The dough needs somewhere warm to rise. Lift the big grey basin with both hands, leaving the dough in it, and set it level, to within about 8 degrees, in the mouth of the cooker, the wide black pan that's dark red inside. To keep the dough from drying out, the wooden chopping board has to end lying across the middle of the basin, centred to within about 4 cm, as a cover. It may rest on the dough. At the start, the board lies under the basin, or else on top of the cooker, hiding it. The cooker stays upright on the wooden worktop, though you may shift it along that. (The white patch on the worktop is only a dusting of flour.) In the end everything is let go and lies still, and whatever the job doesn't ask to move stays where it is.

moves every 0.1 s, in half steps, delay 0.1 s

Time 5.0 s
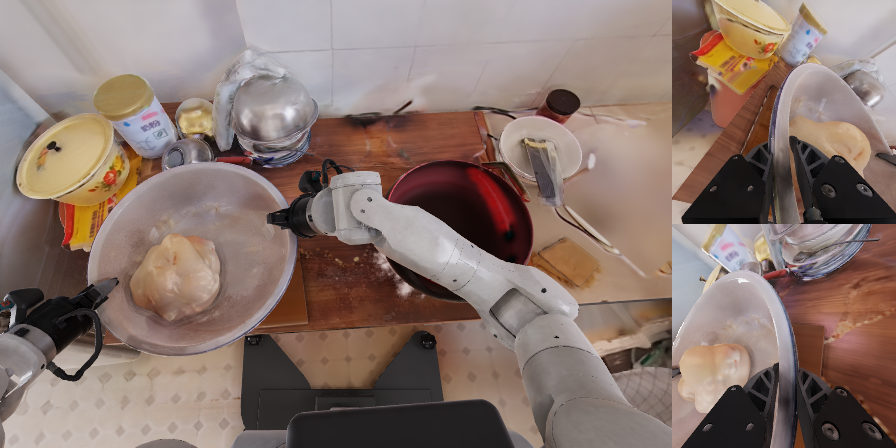C564 R469665329441576526580551531014e575637280 L390665296515563576575442533013e408608175

R500462504 L504462502
R499458510 L505456509
R499458512 L505456510
R501472510 L505470510
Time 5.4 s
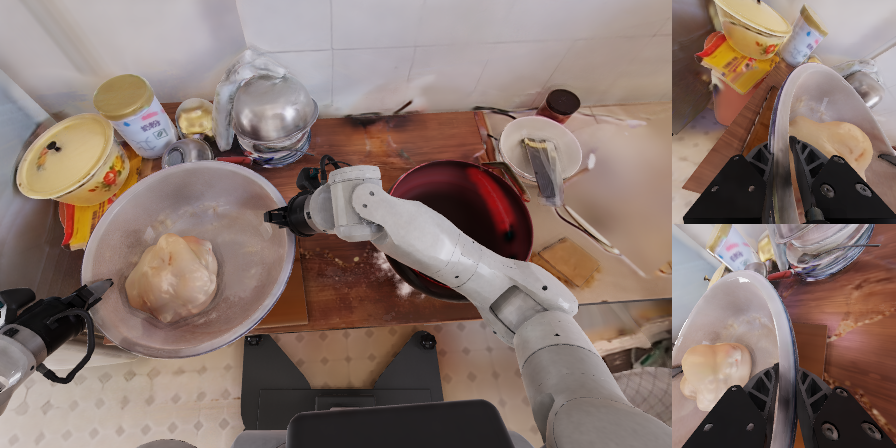C564 R469661328441577525580551531014e574636282 L390661295515565575574443534012e409607175

R499482512 L505478510
R499488510 L505484509
R501486510 L505484509
R501486510 L505484509
R501488510 L505484509
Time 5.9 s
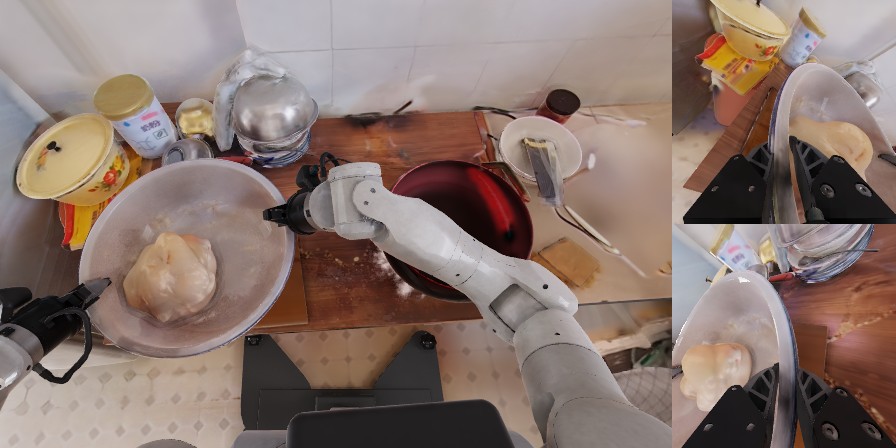C564 R469659328441577525580551531014e574635282 L390660295515564575575443534012e409607175

R501490508 L505488509
R501494506 L503492506
R502496504 L504492504
L504494502
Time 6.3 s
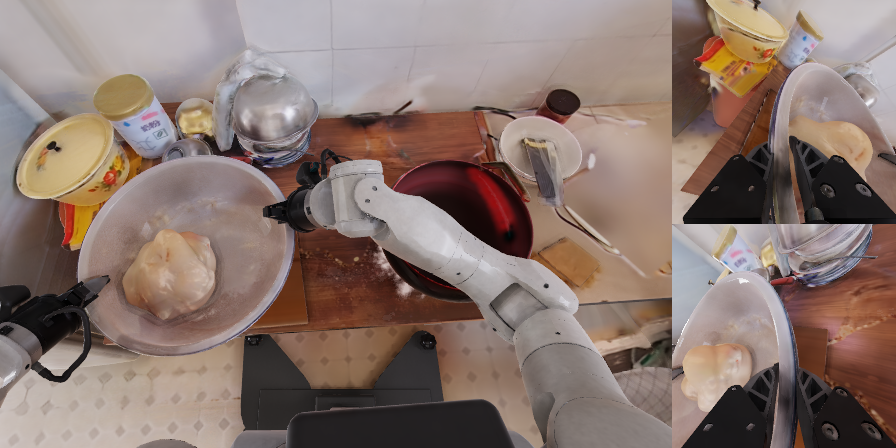C564 R469658329440576526580552531014e574635282 L390659296515564576575443533012e409607175

L504496502
L504498502
L504498502
R510498501 L512494505
R518494502 L519490508
R534486503500502498490 L533480513500504500490
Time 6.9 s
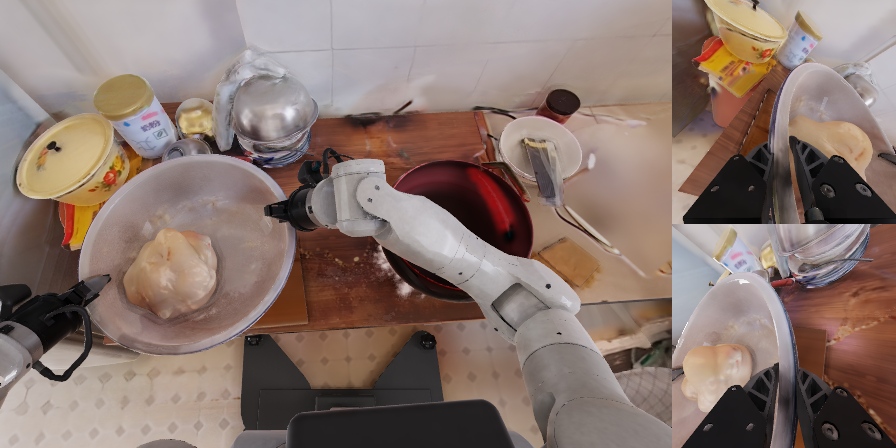C564 R470657329440576527580552531014e575634282 L391658296515564576575443533012e409607175

R544480504500504500490 L543474516
R564470506500506500490 L560464524502508500490
R580466503500506500490 L574460529500510500490
R594458504500508500490 L587452536500510502490
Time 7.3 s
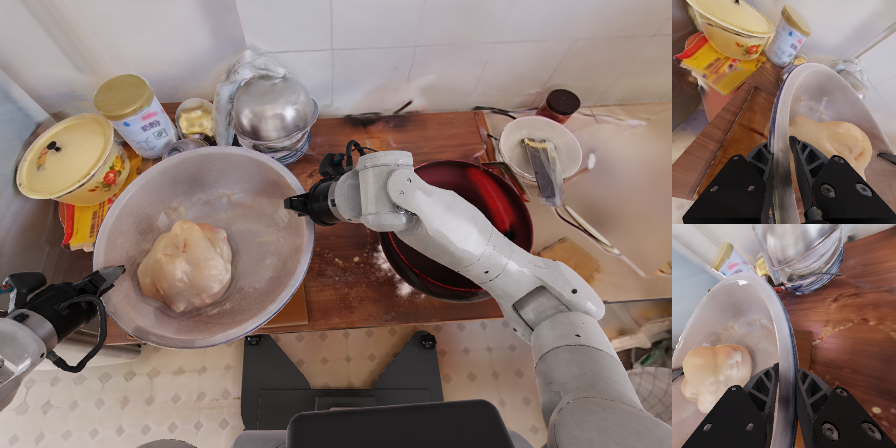C564 R481652330441576529581552528014e584632281 L401652300518564575576442531012e407606176

R602456501500510500490e586458480 L593450537502512502490
R602454499500512500490e589452472 L593448539502514502490
R603454497500514498490 L595448541502514500490
R605460497500514500490 L597454543502516502490e458496564
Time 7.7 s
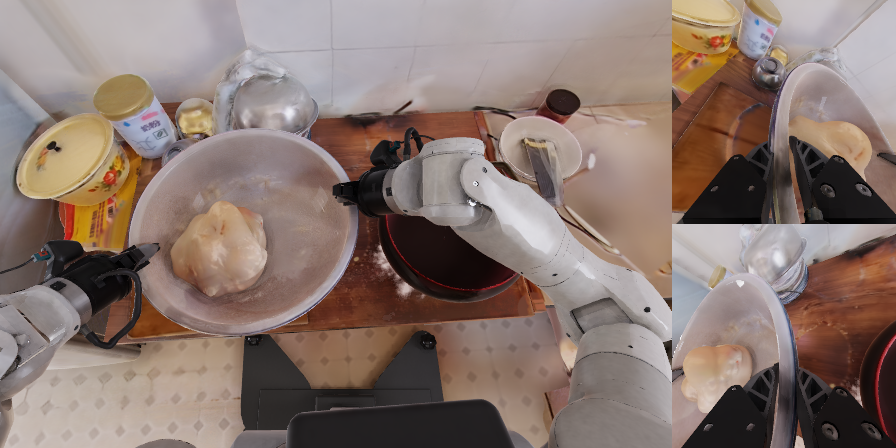C564 R502642331444576534583552521014e601624275 L420643308524564573578443525012e401604183

R607468494500514500490 L599460543500518502490e457490578
R609478490500516500490 L603470543500518502490
R612486488498516500490e580432415 L604480546502518500490
R610496486498516500490e575418404 L605490544500520500490
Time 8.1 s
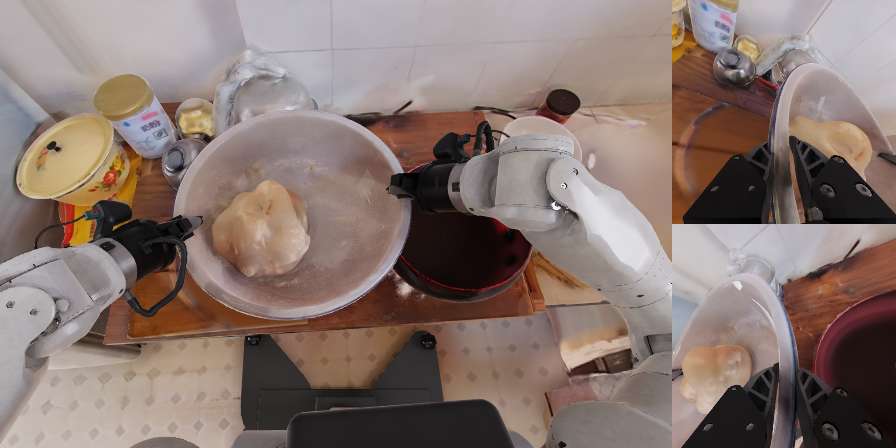C564 R526635331449575541585552511014e617613262 L441635317532564570581443515012e392599201

R608502486498518500490 L605494544500520502490
R598508483496516502490 L597498541500518502490
R592508482496514502490 L591498538500516502490
R592510482496514500490 L593500537500516500490
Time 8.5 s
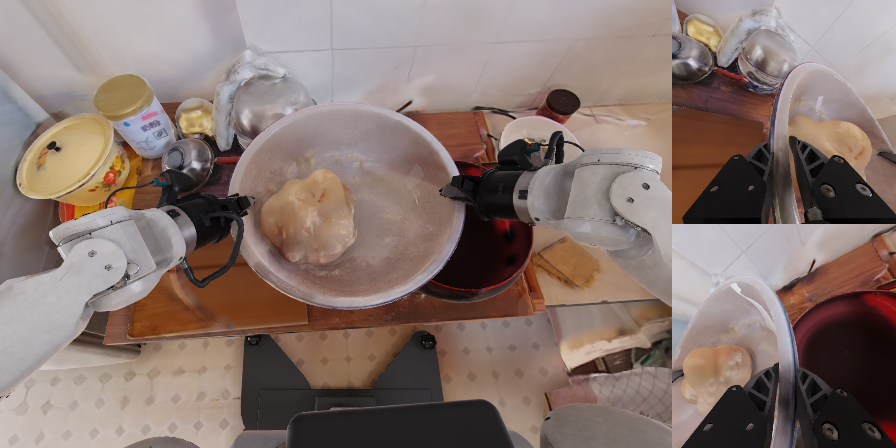C564 R548634329454575548585553500014e629590241 L463634326541564565582443504012e388588224

R596512481496516500490 L599502539502518500490
R600512479496516502490 L605500540502518502490
R602508481496516502490 L607494542502516502490
R600504485496514504490 L607492542502516500490
